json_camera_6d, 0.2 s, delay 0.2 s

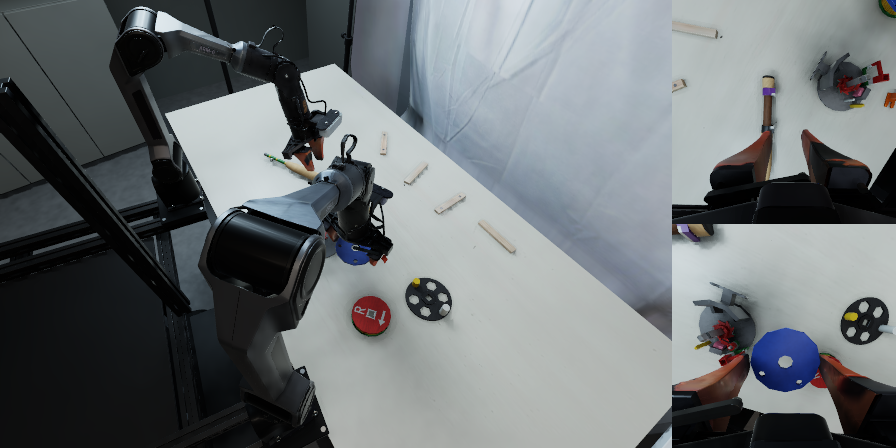R 42 47 697, 7 54 84, 80 47 -37, 86. L -55 -161 838, 25 70 67, -49 69 -54, 35. Camera 688, 1 -61 -79
{"right": {"position": [0.042, 0.047, 0.697], "rotation": [0.597, -0.698, 0.395, 0.799, 0.473, -0.371], "gripper": 0.086}, "left": {"position": [-0.055, -0.161, 0.838], "rotation": [0.838, 0.192, -0.511, -0.487, 0.686, -0.541], "gripper": 0.035}}

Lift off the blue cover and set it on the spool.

{"right": {"position": [0.065, 0.089, 0.668], "rotation": [0.543, -0.731, 0.413, 0.837, 0.433, -0.333], "gripper": 0.045}, "left": {"position": [-0.045, -0.119, 0.803], "rotation": [0.858, 0.179, -0.481, -0.451, 0.710, -0.540], "gripper": 0.034}}
